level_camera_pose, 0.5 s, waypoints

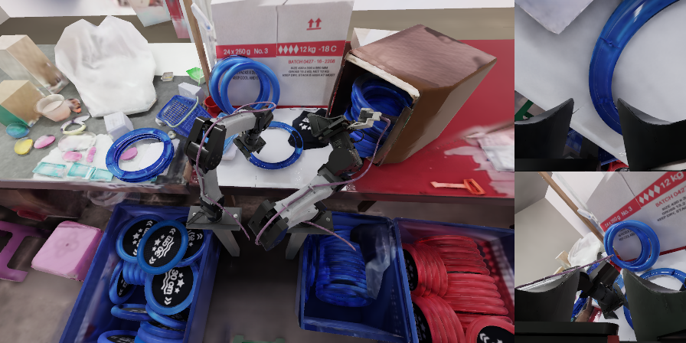R 170 501 503, -30 -27 91, 64 66 41, 60. L -56 800 581, -25 95 21, 73 4 68, 60. Camera 866, -3 85 52, 100 4 0
R543625376470473591564566541060 L486700395475595521573504568060

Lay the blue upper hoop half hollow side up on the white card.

R543625376471473592564566540060 L484678397479594526573498568060
